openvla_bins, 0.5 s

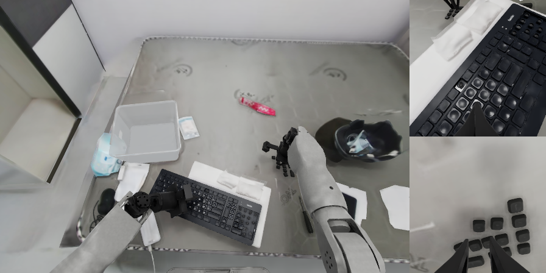R 360 121 969, -2 56 83, 35 -77 54, 22. L -36 222 731, 78 9 61, 24 87 -44, 0. Base. Camera 926, 0 -56 -83

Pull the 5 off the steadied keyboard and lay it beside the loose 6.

129 99 92 130 129 126 59 128 128 128 128 128 128 0 128 128 128
